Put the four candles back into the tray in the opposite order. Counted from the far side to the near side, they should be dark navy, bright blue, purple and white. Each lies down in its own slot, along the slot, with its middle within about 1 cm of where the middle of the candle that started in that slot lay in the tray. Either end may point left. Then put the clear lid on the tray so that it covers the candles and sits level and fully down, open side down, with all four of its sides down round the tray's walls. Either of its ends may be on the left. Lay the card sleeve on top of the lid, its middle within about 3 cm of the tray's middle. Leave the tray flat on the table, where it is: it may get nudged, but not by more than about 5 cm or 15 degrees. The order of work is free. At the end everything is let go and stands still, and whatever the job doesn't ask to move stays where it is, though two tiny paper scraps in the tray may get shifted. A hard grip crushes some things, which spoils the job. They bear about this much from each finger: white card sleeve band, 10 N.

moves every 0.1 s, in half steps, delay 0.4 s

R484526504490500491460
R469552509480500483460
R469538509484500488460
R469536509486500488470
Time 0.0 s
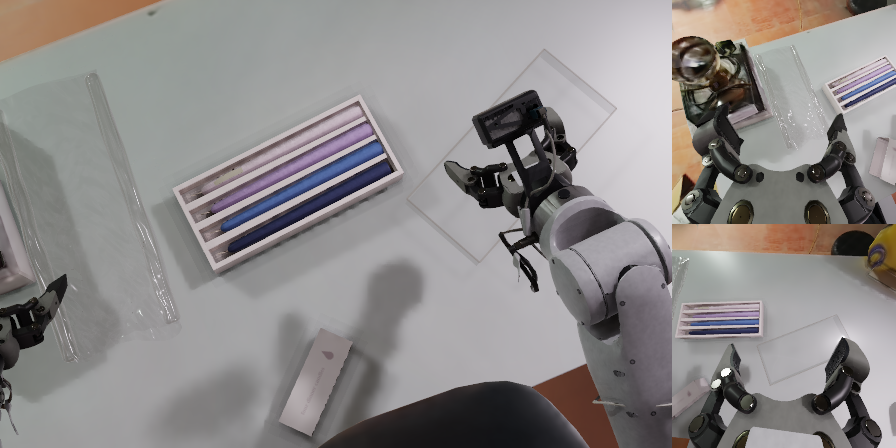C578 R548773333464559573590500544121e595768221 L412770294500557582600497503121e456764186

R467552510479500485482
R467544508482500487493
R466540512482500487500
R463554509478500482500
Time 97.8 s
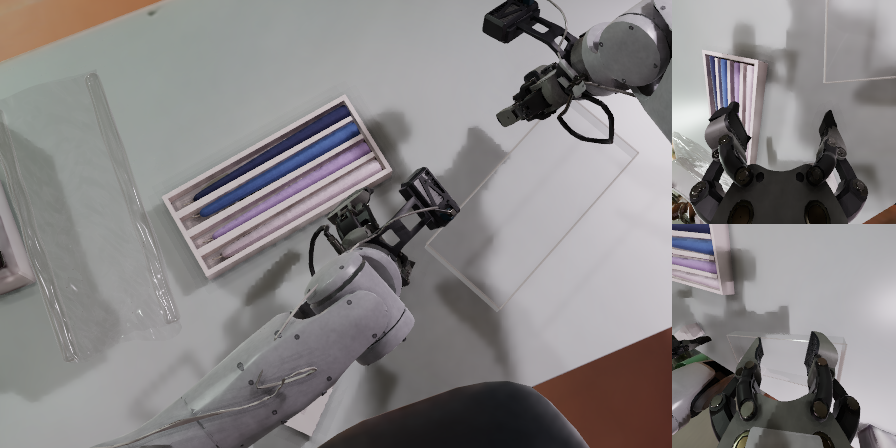C578 R563803351456590498570536562061e616719283 L519808311514584552565532431100e449749230

R548512495 L527498482505498495500
R528508496 L517498490
R523506497500500502500 L509496496
R523506497501498502500 L502496500
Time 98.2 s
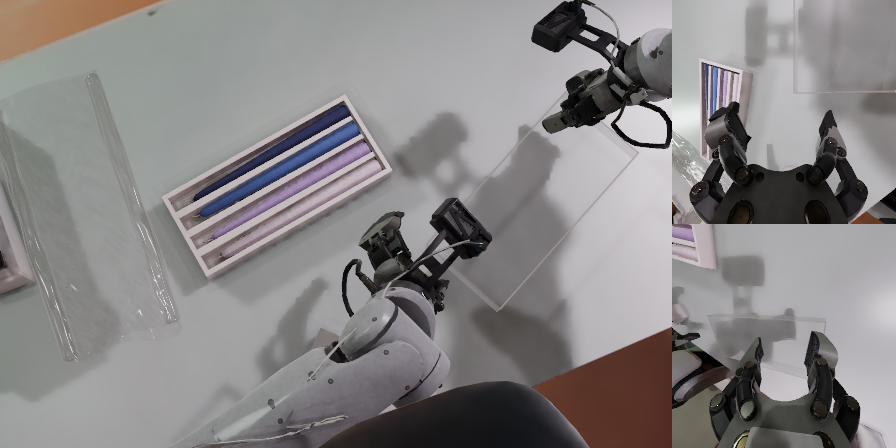C578 R577805350453588497565537566061e620719280 L528808305516579559569534436100e452753226

R525506498501498502500
R519504497
R517504498
R515504498
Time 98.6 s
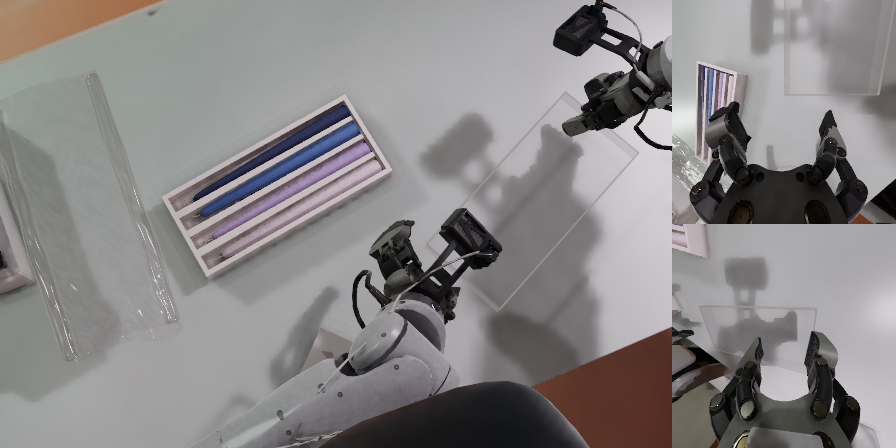C578 R583806350452588497564537567061e621720279 L531808303517578561570534437100e453754225

R515504498
R515504498500500502500
R513504499e497512497
R506504499
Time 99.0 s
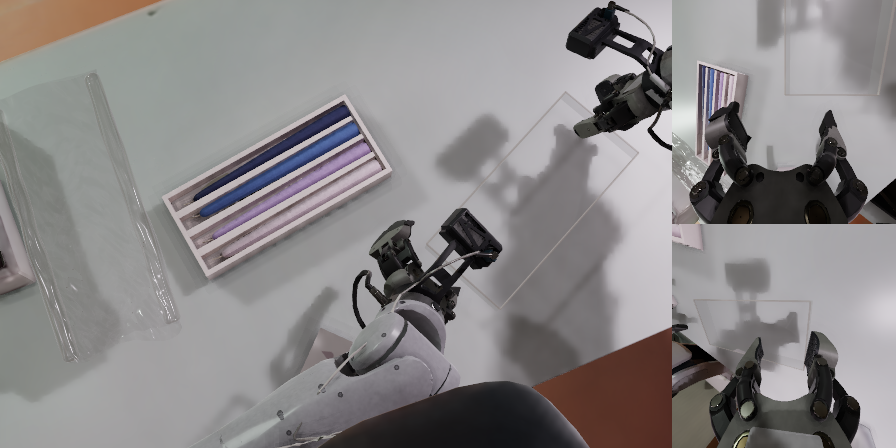C578 R586807349451587497563537568061e622720279 L531808303517578561570534437100e453754225

hold
hold
hold
hold
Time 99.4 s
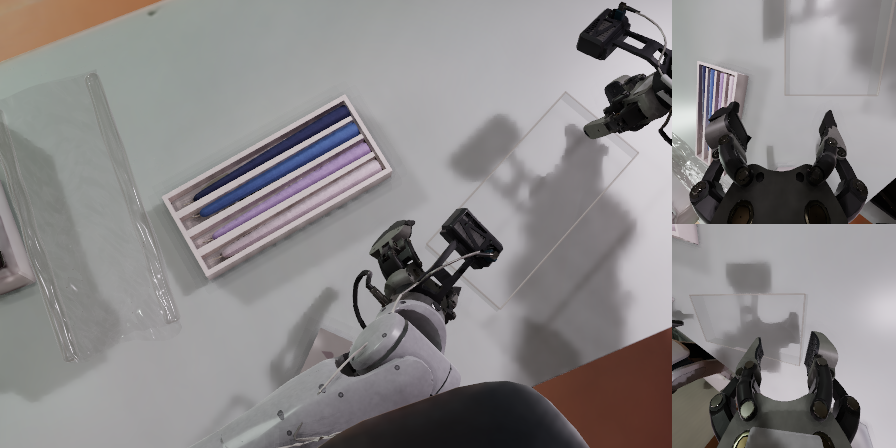C578 R589807349451587497562538568061e621721278 L531807303517578561570534437100e453754225

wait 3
R500520498 L503520505
R501536496 L506538510
R501540494 L503544505500502502500
R501524496 L502528500
R499520496 L502522499
R499520496 L502524500
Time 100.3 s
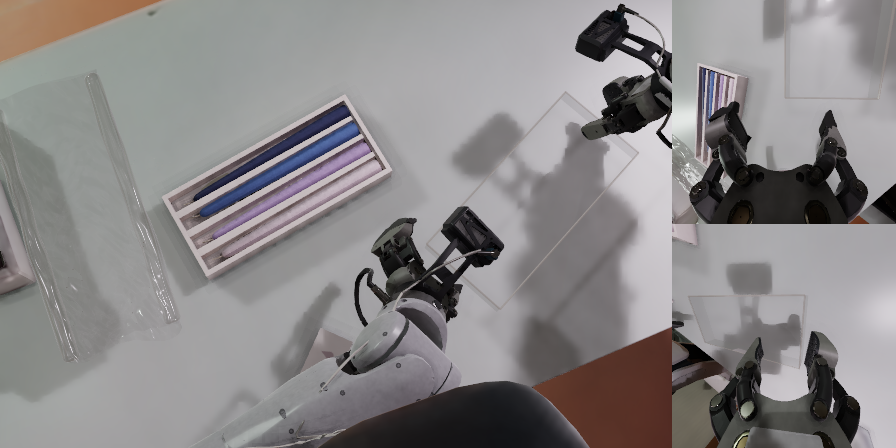C578 R589810349450587497562538568061e621722278 L532809305517577561570534437100e454754225

R499522494 L502526499
R499512498 L500518498
R497508495 L504512501
R496506493 L505510503
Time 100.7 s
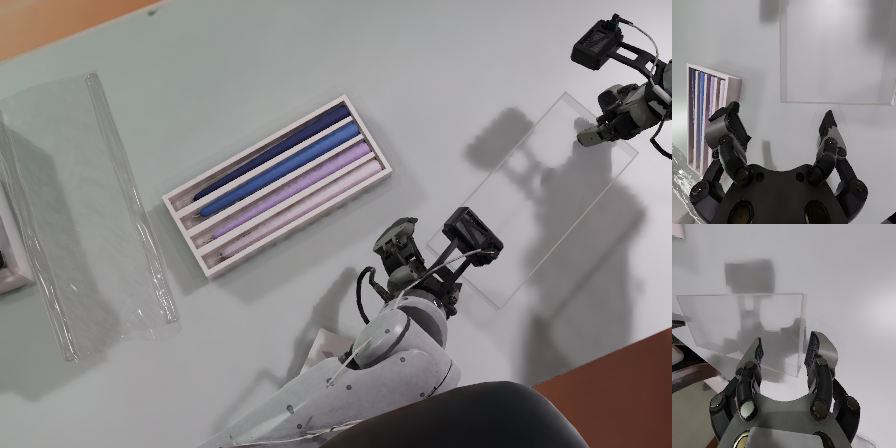C578 R589815348450587497562538568061e618725279 L532814306517577562569535437100e456754225

R496506493 L505508503
R498504493 L505504503
R494502490 L507502506
R491502487 L508500508
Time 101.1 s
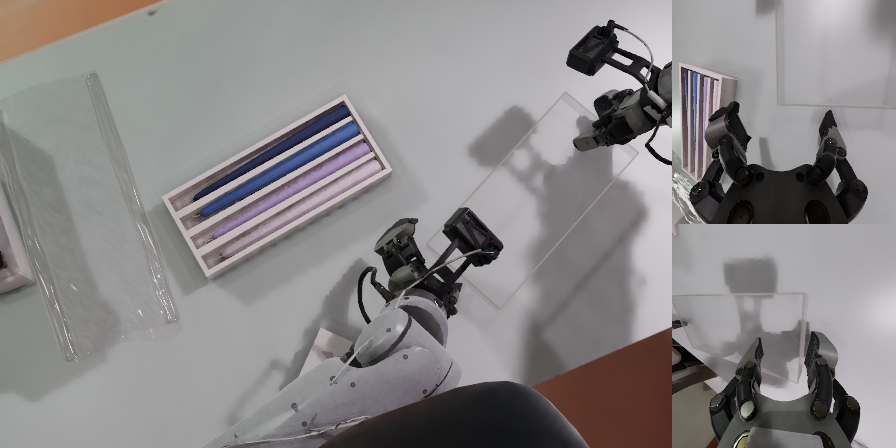C578 R588817348450587497562538568061e617726279 L533817306517577561569535437100e457754225

R486502488 L510498509
R484502490 L508494508
R484502490 L507494506
R483502492 L507494506
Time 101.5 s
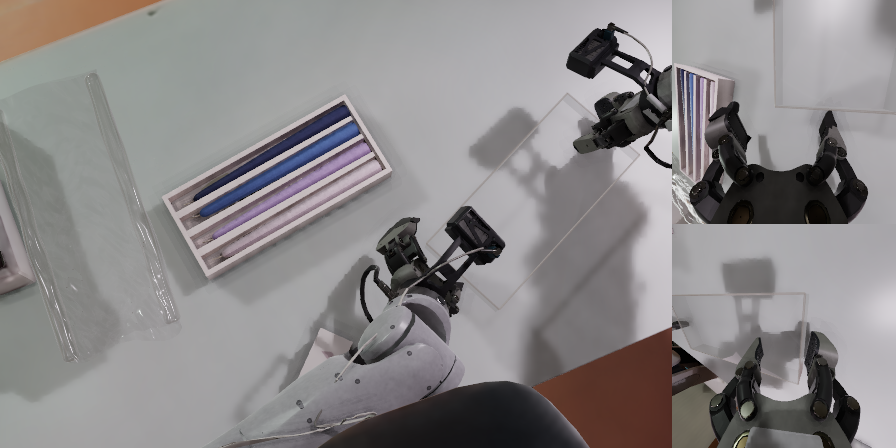C578 R588818347451587498564537568061e619726278 L533818307517578561569535437100e458754225

R483502492 L507494506
R482502491 L507494506
R482502491 L507494506
R483502492 L507494506
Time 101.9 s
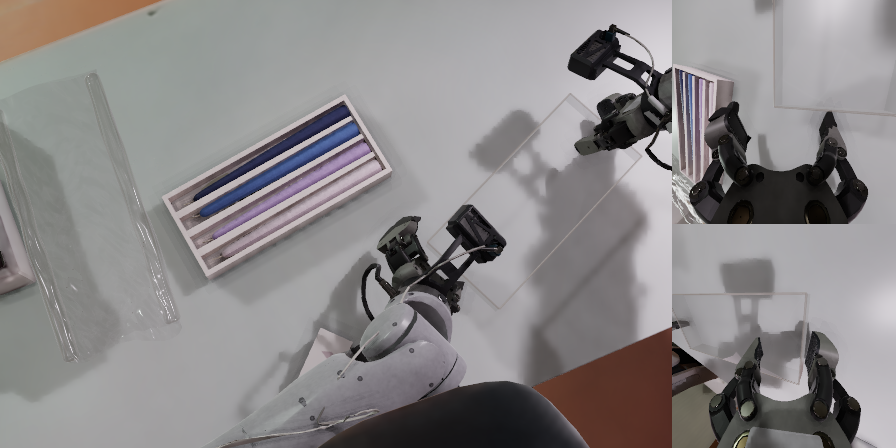C578 R589818347452588498564537567062e620725278 L534819307516578560569535437101e459754226

R483502492 L507494506
R483488494 L505480503
R485474494 L505464503
R484454498 L507446506
R486444499 L506438508
R466442498503500505500 L483438512503504497500
R443444496503504505500 L459440515505506497500
R428464493503504505500 L436462519506506499500
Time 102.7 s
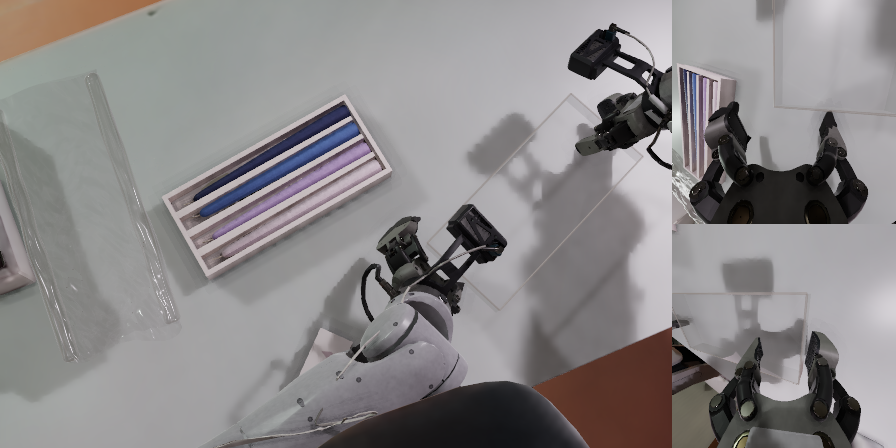C578 R589815346452588497564537567062e622724277 L533815306516579560569535436101e458754226

R424484492 L434480517506506499500
R429496489501500504500 L437492515504504499500
R426498490501502504500 L439492514504506499500
R423498487501502504500 L435492515504508499500e451494474
